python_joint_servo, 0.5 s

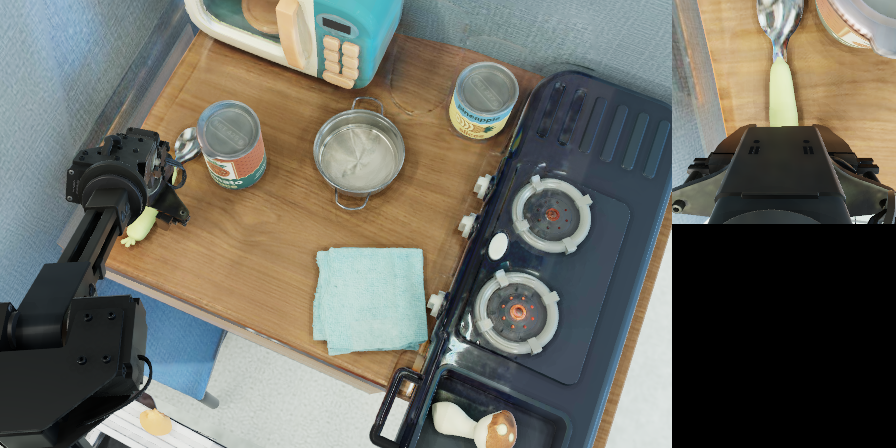R joints 30 13 28 15 42 21, 262 183 30, 1 19 -98, -3 -98 -19, 40. Camera 103 -118 771, 29 15 -94, 44 -90 0
arm.servo_j([0.526, 0.221, 0.494, 0.254, 0.727, 0.368])
arm.gripper.move(0.040)

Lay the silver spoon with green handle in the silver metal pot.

arm.servo_j([0.536, 0.276, 0.492, 0.271, 0.674, 0.345])
arm.gripper.move(0.006)
